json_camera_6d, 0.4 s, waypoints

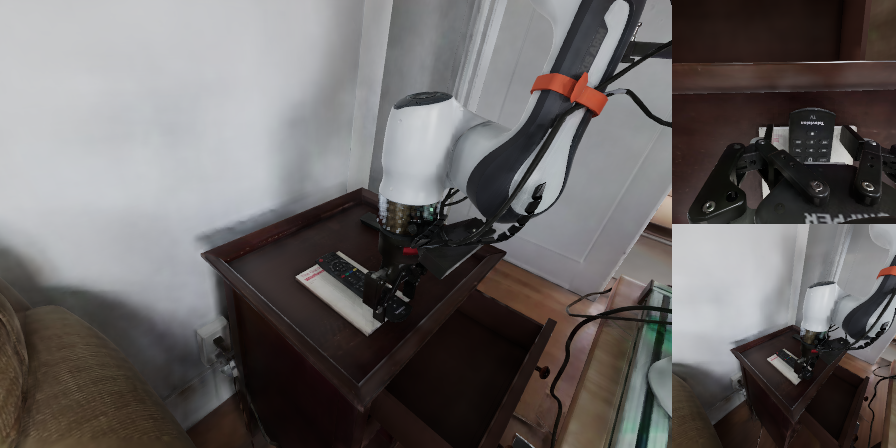R 101 145 563, -1 88 48, -72 32 -61, 79. Camera 675, 7 -85 -52
{"arm": {"position": [0.101, 0.145, 0.563], "rotation": [0.690, 0.353, -0.631, -0.723, 0.321, -0.611], "gripper": 0.079}}

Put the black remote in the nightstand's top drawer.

{"arm": {"position": [0.100, 0.146, 0.564], "rotation": [0.686, 0.355, -0.635, -0.728, 0.323, -0.605], "gripper": 0.079}}
